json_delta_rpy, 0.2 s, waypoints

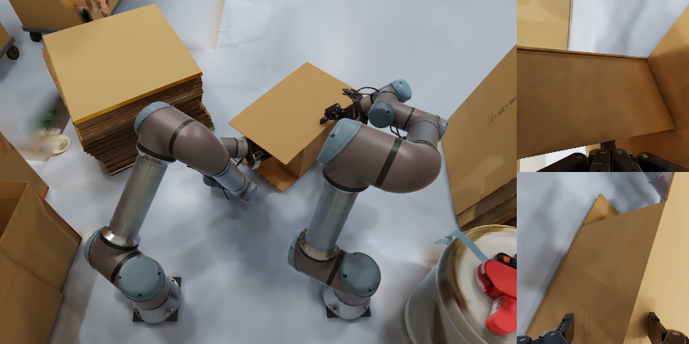R 576 -295 178, 17 62 -76, 20 74 64, 76. L 552 -127 83, 28 -88 -39, -11 37 -92, 1. Camera -335 -2 1211, 57 -2 -82, -2 -100 1

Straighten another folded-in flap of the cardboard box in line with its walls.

{"right": {"position": {"x": 0.0, "y": 0.0, "z": 0.1}, "rotation": {"roll": -0.1, "pitch": 0.1, "yaw": 0.0}}, "left": {"position": {"x": 0.2, "y": -5.9, "z": -1.0}, "rotation": {"roll": 0.0, "pitch": 0.1, "yaw": -0.1}}}
